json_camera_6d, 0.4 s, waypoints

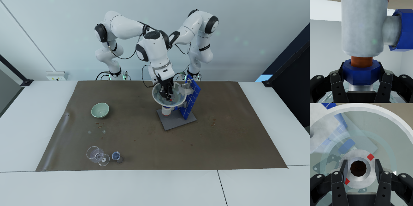R 87 -44 738, 30 69 66, -43 72 -55, 50. L 85 6 808, 30 85 -43, 95 -23 22, 60. Camera 878, 2 -59 -81
{"right": {"position": [0.087, -0.044, 0.738], "rotation": [0.853, 0.122, -0.507, -0.429, 0.718, -0.549], "gripper": 0.050}, "left": {"position": [0.085, 0.006, 0.808], "rotation": [-0.086, 0.474, 0.876, 0.950, -0.227, 0.216], "gripper": 0.060}}

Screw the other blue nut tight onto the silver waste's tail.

{"right": {"position": [0.084, -0.033, 0.762], "rotation": [0.857, 0.138, -0.496, -0.429, 0.724, -0.540], "gripper": 0.050}, "left": {"position": [0.086, -0.001, 0.799], "rotation": [-0.109, 0.489, 0.866, 0.792, -0.483, 0.373], "gripper": 0.020}}
